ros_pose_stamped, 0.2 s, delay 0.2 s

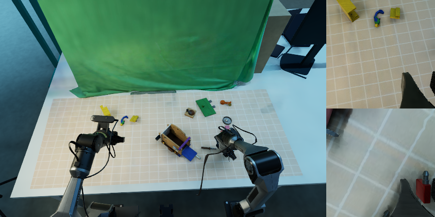R 288 -283 13, 10 -23 -97, -87 -49 3, 30. L 277 258 253, 53 -7 -84, -14 -99 0, 27. Camera -112 33 1027, 56 0 -83, -2 -100 -2
right_pose: {position: {x: 0.2881, y: -0.2826, z: 0.0133}, orientation: {x: 0.858, y: -0.498, z: 0.103, w: 0.076}}
right_gripper: {position: 0.0300}
left_pose: {position: {x: 0.2767, y: 0.2578, z: 0.2533}, orientation: {x: 0.957, y: -0.068, z: 0.280, w: 0.018}}
left_gripper: {position: 0.0266}

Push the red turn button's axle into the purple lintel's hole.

right_pose: {position: {x: 0.2885, y: -0.2826, z: 0.0132}, orientation: {x: 0.858, y: -0.498, z: 0.103, w: 0.076}}
right_gripper: {position: 0.0000}
left_gripper: {position: 0.0272}
